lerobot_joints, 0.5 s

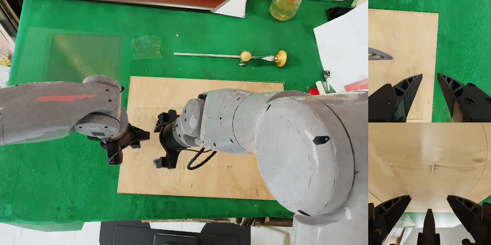R joints -151 97 107 -98 -76 14 -20, 362 59 18, -4 50 -87, -100 -9 0, 79. L joints -15 -52 38 -107 5 -19 -59, 353 140 17, -5 1 -100, -9 100 2, 43. Camera 190 -35 750, 31 3 -95, 8 -100 0
{"right_j1.pos": -151.4, "right_j2.pos": 96.9, "right_j3.pos": 106.8, "right_j4.pos": -97.6, "right_j5.pos": -75.6, "right_j6.pos": 13.7, "right_j7.pos": -20.0, "right_grip.pos": 88, "left_j1.pos": -14.5, "left_j2.pos": -52.0, "left_j3.pos": 37.7, "left_j4.pos": -106.6, "left_j5.pos": 5.4, "left_j6.pos": -19.2, "left_j7.pos": -59.1, "left_grip.pos": 48}

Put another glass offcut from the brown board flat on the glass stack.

{"right_j1.pos": -152.1, "right_j2.pos": 97.2, "right_j3.pos": 106.5, "right_j4.pos": -97.2, "right_j5.pos": -75.7, "right_j6.pos": 13.9, "right_j7.pos": -19.6, "right_grip.pos": 89, "left_j1.pos": -14.1, "left_j2.pos": -53.1, "left_j3.pos": 37.6, "left_j4.pos": -103.5, "left_j5.pos": 5.1, "left_j6.pos": -21.1, "left_j7.pos": -58.8, "left_grip.pos": 50}
